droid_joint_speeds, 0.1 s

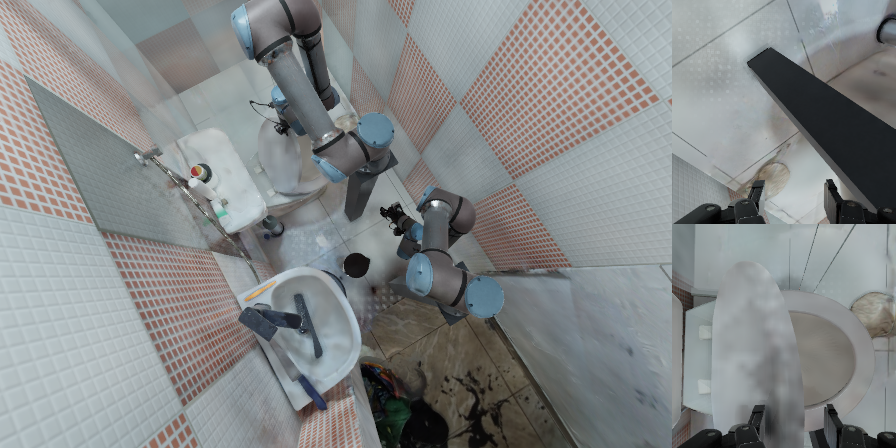R joints 5 -28 132 -195 -90 -174, 167 -657 845, 0 0 -100, -100 0 0, 50. L joints -52 42 71 -228 -55 -8, -100 -153 494, 7 -67 -73, 80 -40 45, 50. Camera 332 32 2267, -8 -14 -99, -86 51 0

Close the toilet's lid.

[0.00, 0.00, 0.00, 0.00, 0.00, 0.00, 0.43, 0.00, 0.00, 0.00, 0.00, 0.00, 0.00, 0.43]
